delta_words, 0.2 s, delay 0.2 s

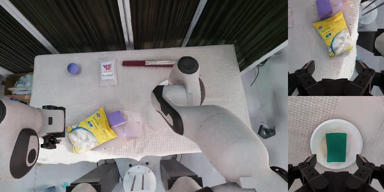R 141 898 230, 0 100 0, -96 0 -27, 85. L -322 706 35, -1 100 -3, 9 -3 -100, 85. Camera 1005, 0 98 22, 100 0 0

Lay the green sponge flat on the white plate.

R up 2 near 1 tipaway 0 close 1
